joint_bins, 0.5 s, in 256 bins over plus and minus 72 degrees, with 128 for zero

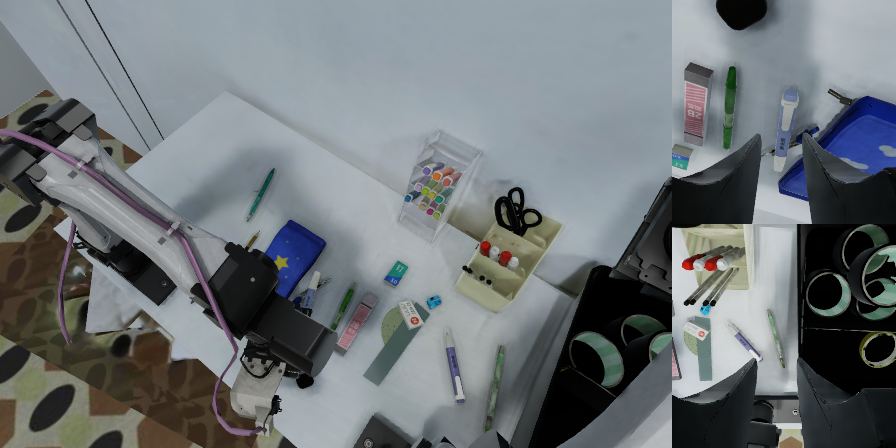R joints -10 86 112 -86 -4 -10, 283 -353 317, 49 -1 -87, 1 -100 2, 30. L joints -86 104 72 -50 -2 69, 67 -31 59, 5 -13 -99, -43 89 -14, 30. Camera -36 -187 717, 40 28 -87, 58 -82 0

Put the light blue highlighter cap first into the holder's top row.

128 128 128 128 128 128 88 128 129 128 128 128 130 88
